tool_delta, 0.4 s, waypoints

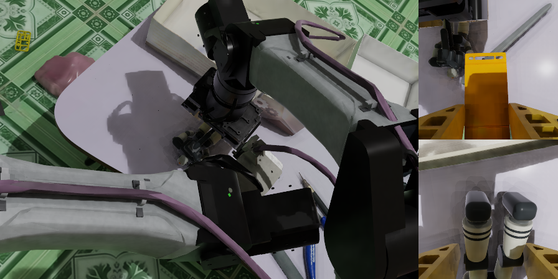R 177 649 366, 9 99 13, 80 0 -60, 52. L 154 602 233, 16 80 57, 80 23 -55, 35. Camera 676, 22 86 45, 97 -25 0

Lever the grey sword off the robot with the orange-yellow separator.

R501499481500500500519 L472454475495500495484
